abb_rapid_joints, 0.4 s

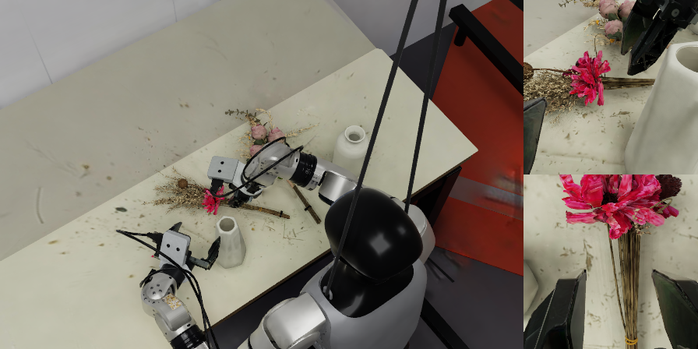R joints -82 -8 29 29 48 87 -9, 353 24 76, 32 24 -92, 66 -75 3, 35. L joints -12 47 14 -6 -34 25 -60, 295 148 135, 51 -83 -22, -84 -53 4, 82. Camera -256 376 1341, 42 -29 -86, -57 -82 0
T_ROB_R: MoveAbsJ [-81.8,-8.2,29.1,29.3,48.4,86.9,-8.7], vmax, fine, tool0;
T_ROB_R: g_MoveTo 35.2;
T_ROB_L: MoveAbsJ [-12.3,46.8,13.7,-6.4,-34.0,24.7,-59.7], vmax, fine, tool0;
T_ROB_L: g_MoveTo 81.8;

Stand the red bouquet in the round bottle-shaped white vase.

T_ROB_R: MoveAbsJ [-82.2,-9.3,31.8,30.6,53.1,85.6,-11.1], vmax, fine, tool0;
T_ROB_R: g_MoveTo 35.7;
